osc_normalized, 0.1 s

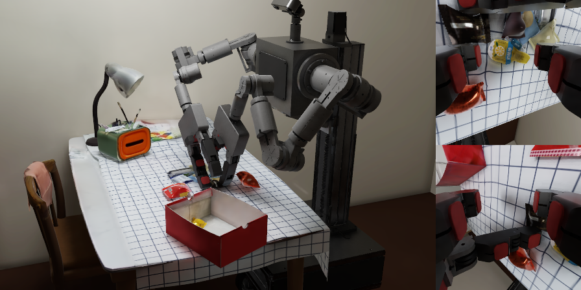R 362 58 65, -8 67 -74, 9 -73 -67, 106. L 293 -51 49, 5 -47 -88, 7 -88 47, 106. Camera 943 1740 851, -32 -88 -34, -94 34 0

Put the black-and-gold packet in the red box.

[-0.008, -0.001, -0.001, 0.005, 0.005, -0.001, -1.00, 0.009, -0.001, 0.000, -0.005, -0.011, -0.001, -1.00]
